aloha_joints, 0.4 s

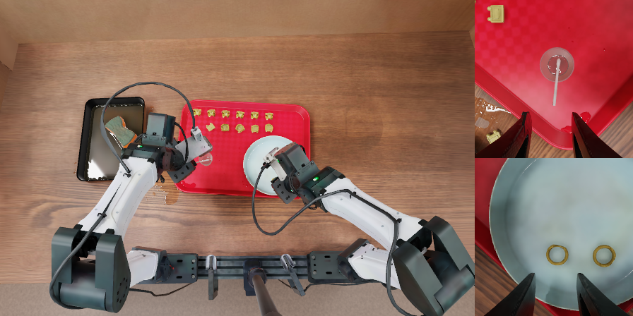R joints 36 80 37 -26 -1 -3, 225 -86 65, 29 22 -93, 62 -79 1, 35. L joints -9 82 47 -38 11 46, 281 171 95, 26 -24 -94, -83 -56 -8, 35. Camera 15 30 928, 31 1 -95, -2 -100 -1
[-0.163, 1.437, 0.826, -0.658, 0.187, 0.804, 0.36, 0.629, 1.392, 0.641, -0.456, -0.012, -0.060, 0.37]

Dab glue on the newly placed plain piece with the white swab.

[-0.164, 1.593, 0.823, -0.565, 0.229, 0.836, 0.37, 0.629, 1.392, 0.641, -0.456, -0.012, -0.060, 0.37]
